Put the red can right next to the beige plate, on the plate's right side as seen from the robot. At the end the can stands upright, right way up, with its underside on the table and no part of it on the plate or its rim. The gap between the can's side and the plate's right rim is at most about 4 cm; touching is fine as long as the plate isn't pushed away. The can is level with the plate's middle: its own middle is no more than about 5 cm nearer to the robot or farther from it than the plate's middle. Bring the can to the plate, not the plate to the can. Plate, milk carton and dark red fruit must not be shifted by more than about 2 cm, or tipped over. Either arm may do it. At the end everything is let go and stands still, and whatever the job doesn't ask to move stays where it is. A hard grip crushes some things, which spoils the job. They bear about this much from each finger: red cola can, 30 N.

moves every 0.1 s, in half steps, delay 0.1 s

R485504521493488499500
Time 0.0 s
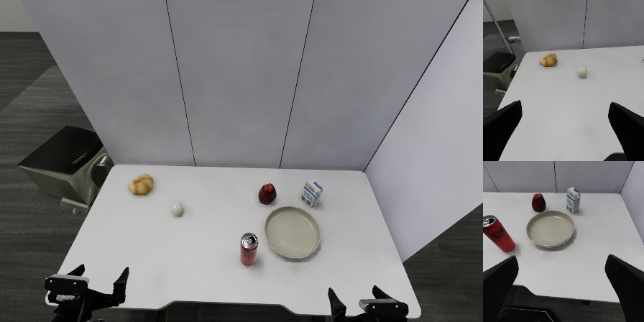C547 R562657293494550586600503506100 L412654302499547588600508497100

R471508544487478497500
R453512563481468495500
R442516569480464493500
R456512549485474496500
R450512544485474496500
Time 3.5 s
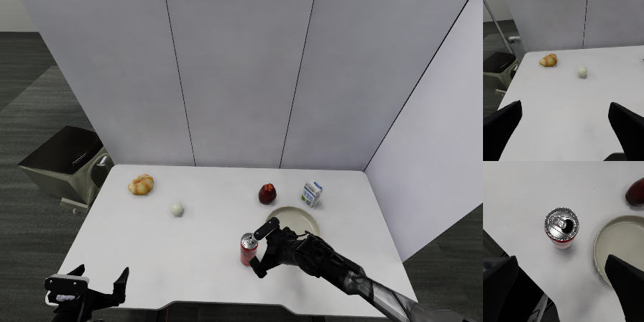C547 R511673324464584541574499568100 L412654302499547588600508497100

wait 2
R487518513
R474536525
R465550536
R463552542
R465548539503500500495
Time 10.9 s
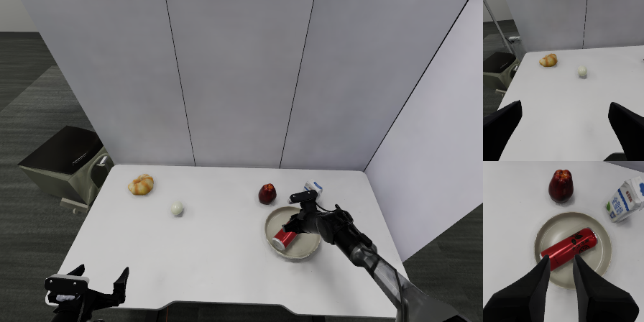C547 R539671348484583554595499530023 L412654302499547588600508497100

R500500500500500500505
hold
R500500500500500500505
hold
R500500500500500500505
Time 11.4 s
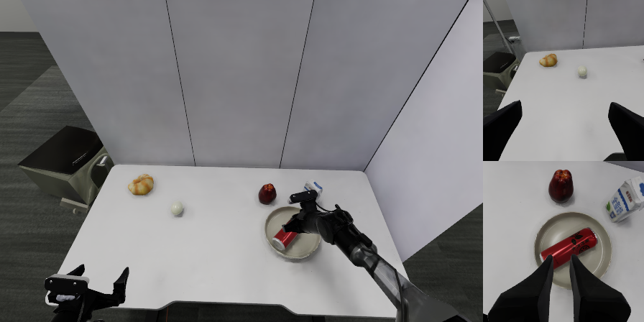C547 R539671348484583554595499530016 L412654302499547588600508497100

hold
R500500500500500500505
hold
R500500500500500500506
R500500500500500500506
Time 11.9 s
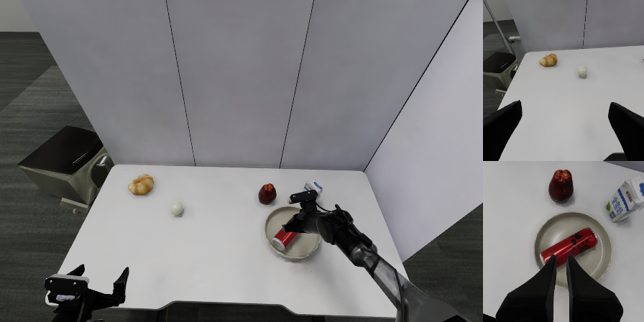C547 R539671348484583554595499530009 L412654302499547588600508497100

R500500500500500500506
R500500500500500500506
R500500500500500500506
R500500500500500500506
R500500500500500500506
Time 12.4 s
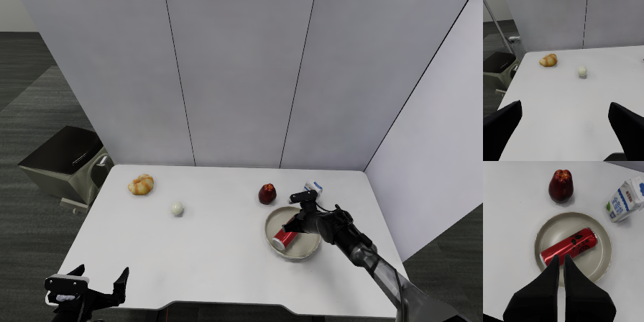C547 R539671348484583554595499530002 L412654302499547588600508497100

R500500500500500500506
R500500500500500500506
hold
R503516503489510504540
R507534504477522509540
R510544503469530513540
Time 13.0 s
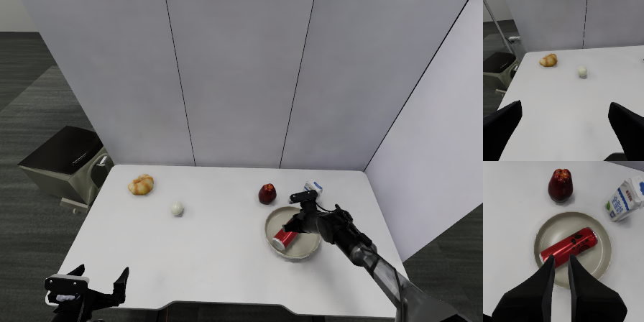C547 R539673348485584552596501526033 L412654302499547588600508497100

R509546502464534515540
R507544501466536516539
R507542501466536516522
R506540502467538514506
R506538502467538514500
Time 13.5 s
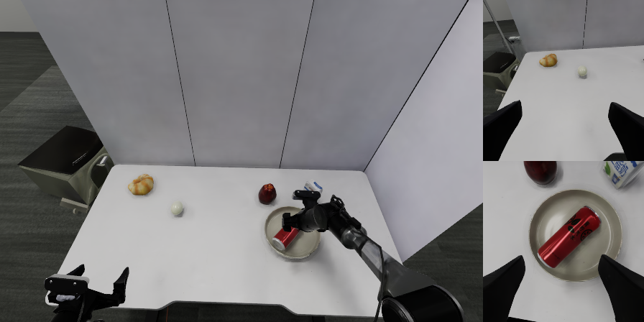C547 R542682349487593535599514501084 L412654302499547588600508497100

R506534505467538514500
R506532505467538514500
R503530505467538514500
R502530507467540514500
R501528508467540514500
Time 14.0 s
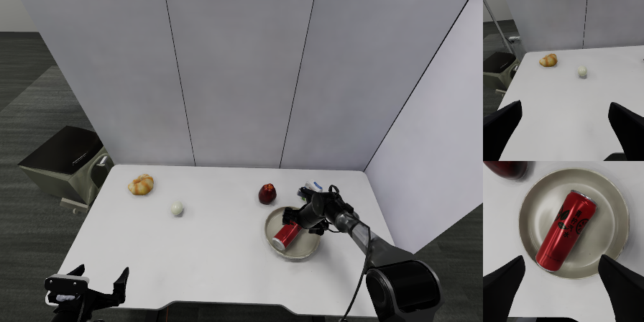C547 R543689351485597520594520471084 L412654302499547588600508497100

R502526510467540514500
R502522510469538513500
R501520508473534511500
R498516506477528509500
R498512506480524509500
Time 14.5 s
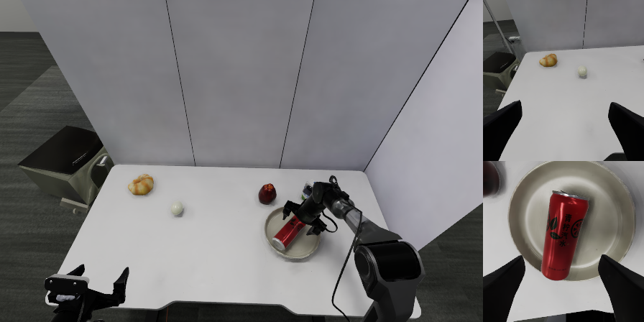C547 R544694354481598507581520445084 L412654302499547588600508497100

R498510506481522507500
R499510507481522507500
R501510506482520509500
R499506502486514507500
R498502496492506504500
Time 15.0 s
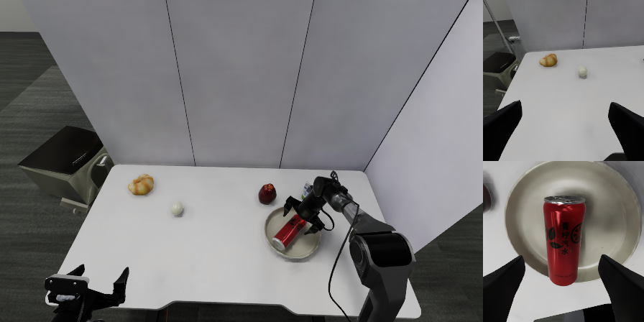C547 R544696357477597502571518432084 L412654302499547588600508497100

R497500495493502502500
R497500495
R497500495
R497500495
R497500495
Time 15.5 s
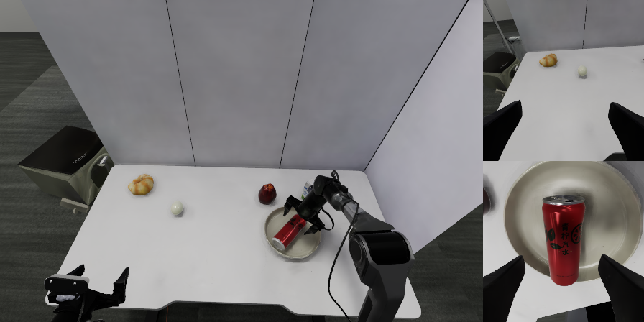C547 R544696357476597500571517432084 L412654302499547588600508497100

R498500496
hold
hold
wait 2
R496522502495498506500
R492542504488496511500
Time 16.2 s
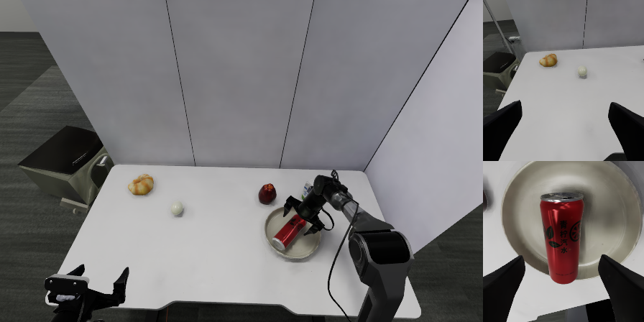C547 R544697356475597498570517431084 L412654302499547588600508497100

R492554504484494516495
R492554504483492517495
R492544504488492514495
R492538504493494512500
R495530503498496506500
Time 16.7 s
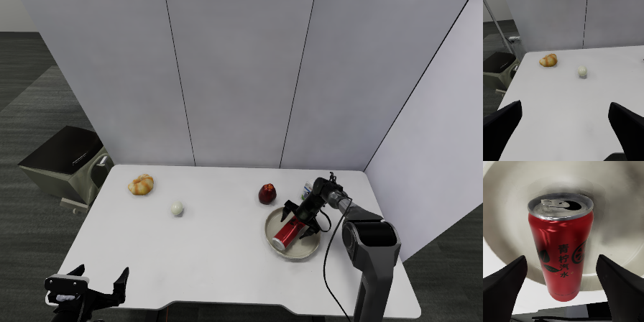C547 R542708357466593487571516431078 L412654302499547588600508497100

R496526505
R499516504502498501495
R501508506503498500495
R501502506503498500490
R501500506503500500490
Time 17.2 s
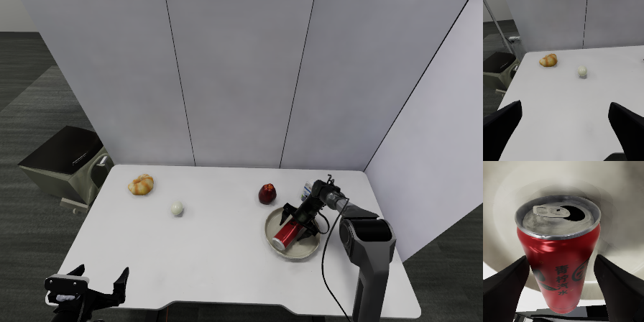C547 R541711357465592485571516431070 L412654302499547588600508497100

R501500506503500500490
R501502506503500500490
R502502504503500500490
R500500503503500500490
R500500503503500500490
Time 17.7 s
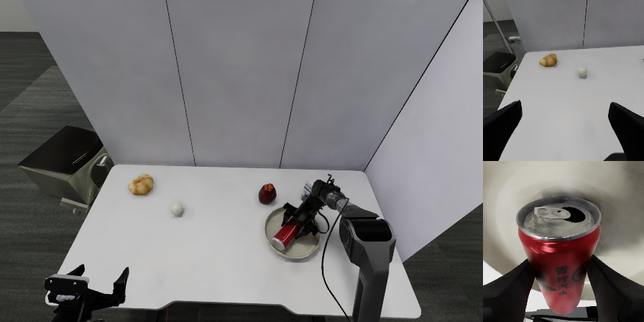C547 R541711357465592485571516432057 L412654302499547588600508497100

R502500501503500500495
R500500500501500498495
R503482497500500500495
R507462495500500500505
R510436491509502489500
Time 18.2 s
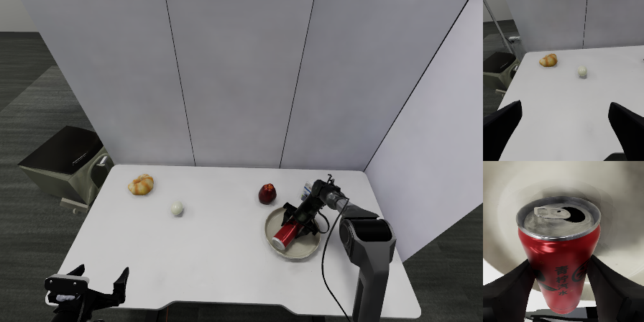C547 R541709357465593487571518432057 L412654302499547588600508497100

R513416487519506480500
R517408483524508471500
R516410484530508467500
R512442489520504475500
R508472494510502485500
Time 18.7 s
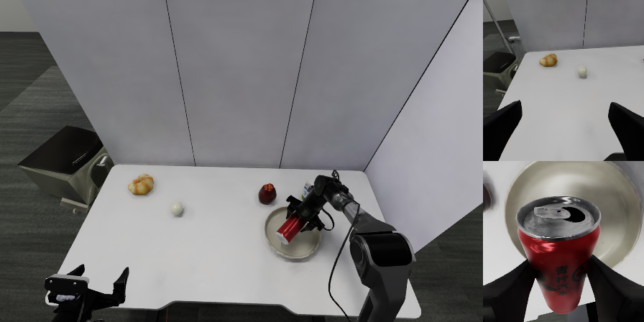C547 R544692356479598504570518431057 L412654302499547588600508497100

R504494495502500494500
R502498494
R501498496
R501496496
R501496496
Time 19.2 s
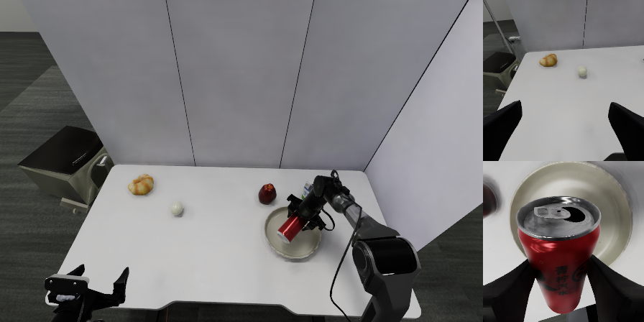C547 R544691356481598505570517431057 L412654302499547588600508497100

R501498496
hold
hold
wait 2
R512488502514494496500
R525474505528490492500
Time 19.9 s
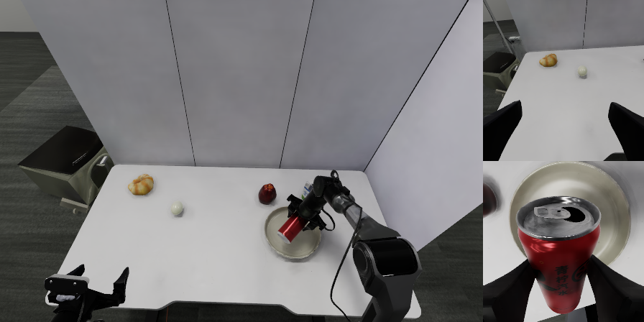C547 R545691355482598506571517432057 L412654302499547588600508497100

R535466511540486489500
R543462517544484487500
R546464520546484486500
R550464521545486483500
R552466522545486483500
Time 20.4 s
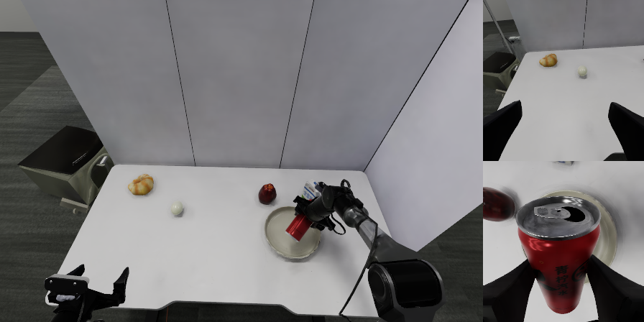C547 R552684356487594531579528446057 L412654302499547588600508497100

R553466524545486480500
R555470522545488477500
R555470522543488476500
R557472522543490473500
R559472523544490472500
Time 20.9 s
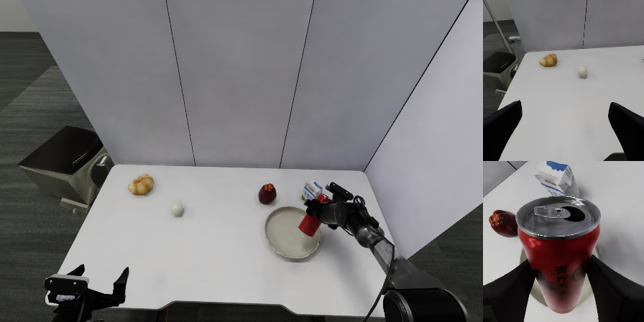C547 R562679359496583556588530462057 L412654302499547588600508497100

R559476523543492471500
R559480523543492471500
R557488522542494468500
R557494522541494466500
R550506521539494465500
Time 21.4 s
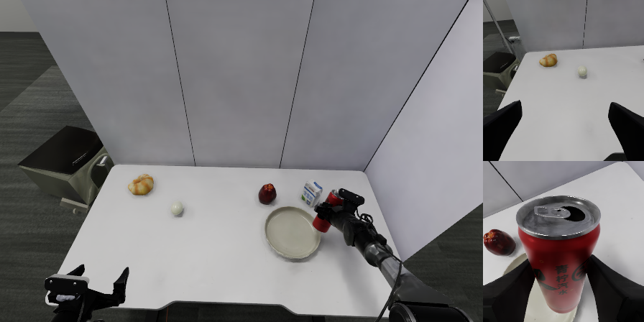C547 R572677361506564576595520475057 L412654302499547588600508497100

R544516519539494462500
R537530515538496464500
R531534513537494465500
R525540510531494472500
R518542510525496479500
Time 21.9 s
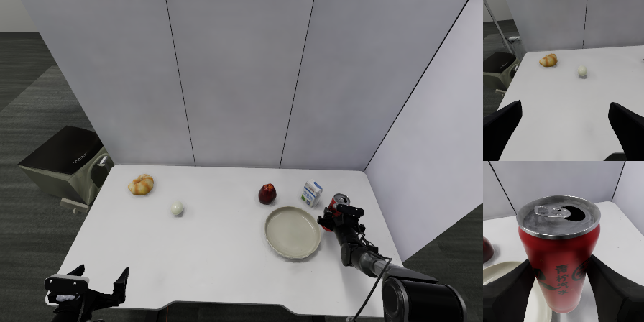C547 R578685363513543589599504484057 L412654302499547588600508497100

R512530507517498486500
R511526506510500491500
R509524505507500495500
R510526503
R509522502
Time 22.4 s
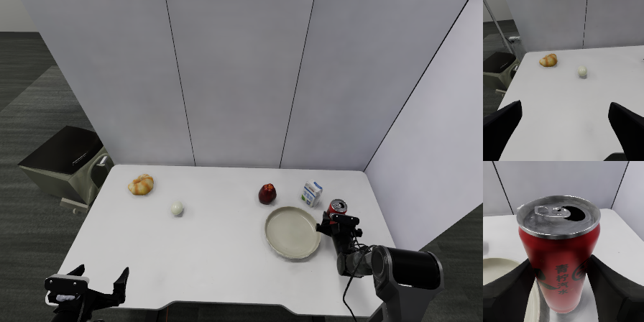C547 R579692364514536592599499486057 L412654302499547588600508497100

R509516502
R507514501
R507516501
R507518501
R507516501
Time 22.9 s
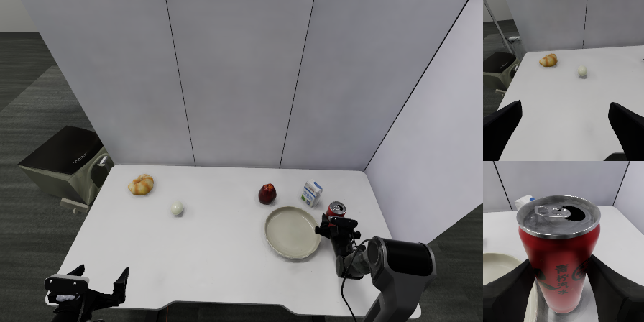C547 R579695364513536592599499486057 L412654302499547588600508497100

R508510499
R508506499
R507502501
R509502502
R507502501
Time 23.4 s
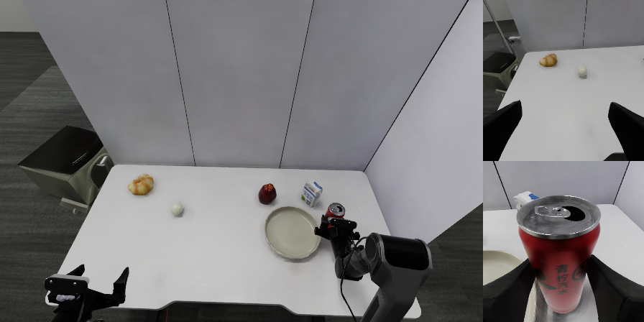C547 R579696364513536592599499486057 L412654302499547588600508497100

R507502501
R507500501
R504500501
hold
hold
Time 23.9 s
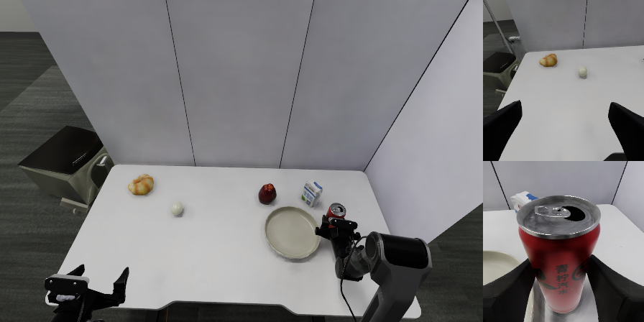C547 R580696364514535592599499485057 L412654302499547588600508497100

hold
hold
R502500501500500500524
R502500501500500500524
R502500501500500500514
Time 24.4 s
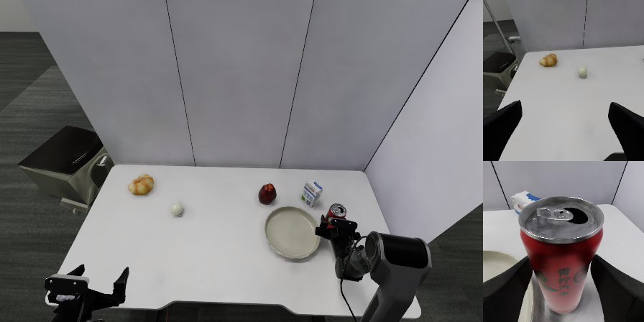C547 R580696364514535592599499485079 L412654302499547588600508497100

hold
hold
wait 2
R496482486493500499520
R495466472486500501520
R491448451476500504510
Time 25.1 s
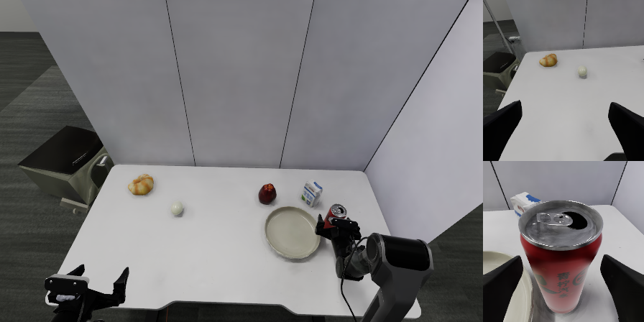C547 R580693363514536592599498485098 L412654302499547588600508497100

R491444435466502506500
R489444429461502506500
R486446426461502506500
R486448436465500507500
R485452443470500508500
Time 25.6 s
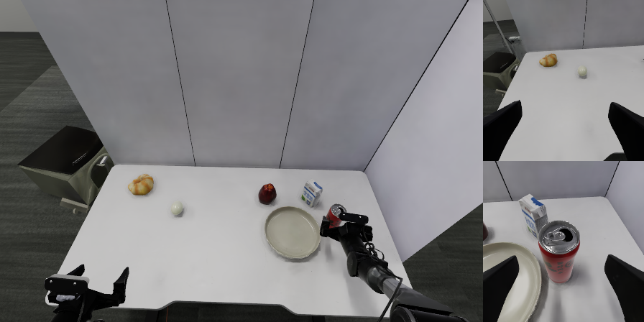C547 R579679351515555582599497484099 L412654302499547588600508497100

R487472463481500507500
R491488477489502504500
R496498489494502501500
R497498495
R497496497
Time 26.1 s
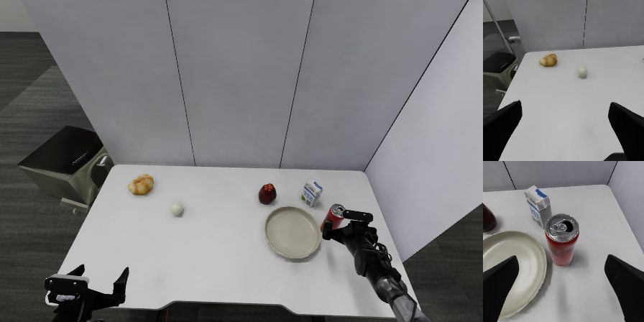C547 R578676347512562577599498486099 L412654302499547588600508497100

R497496497
R497498497
hold
hold
hold
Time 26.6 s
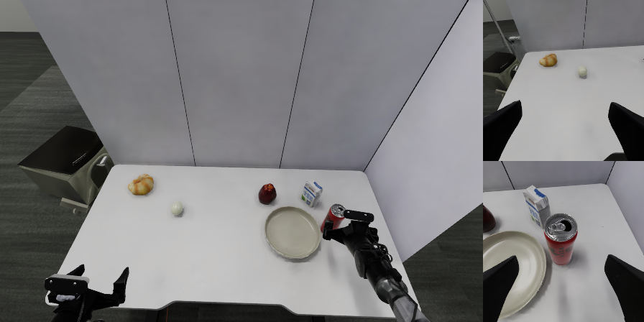C547 R578676346513563577599498485099 L412654302499547588600508497100

hold
hold
hold
hold
hold
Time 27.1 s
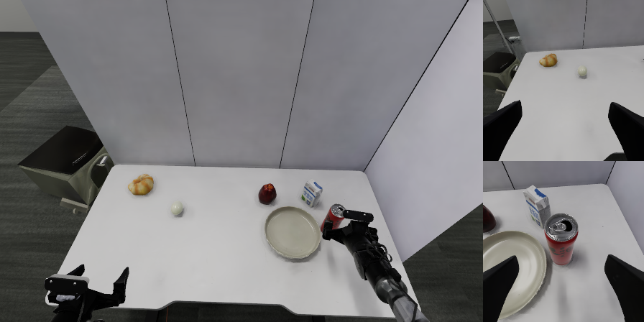C547 R577676346513563577599498485099 L412654302499547588600508497100

hold
hold
hold
hold
hold
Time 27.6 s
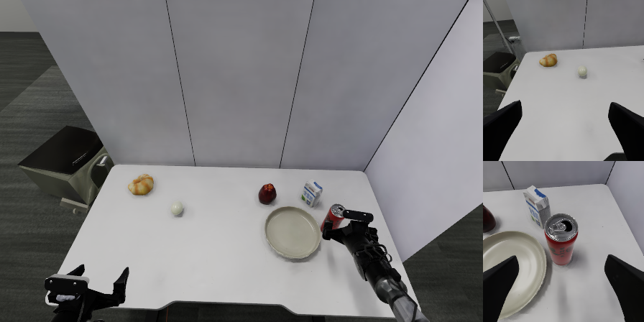C547 R577676346513562577599498485099 L412654302499547588600508497100

hold
hold
hold
hold
hold
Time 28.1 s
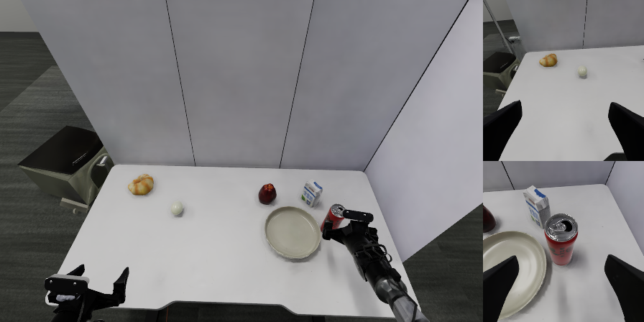C547 R577676346513562577599498485099 L412654302499547588600508497100

hold
hold
hold
hold
hold
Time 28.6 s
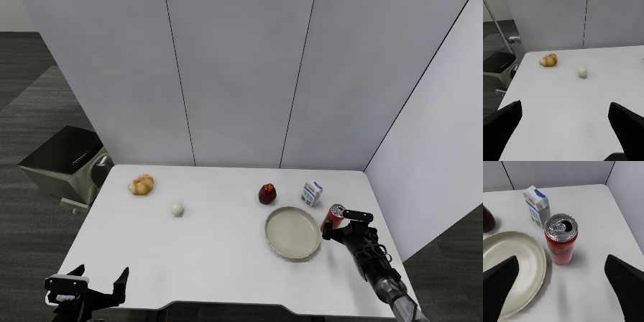C547 R577676346513562577599498485099 L412654302499547588600508497100

hold
hold
hold
hold
hold
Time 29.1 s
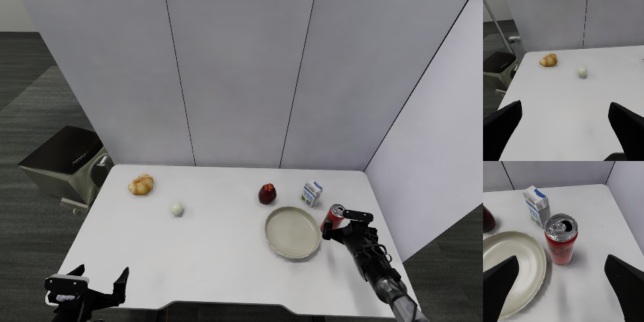C547 R577676346513562577599498485099 L412654302499547588600508497100

done
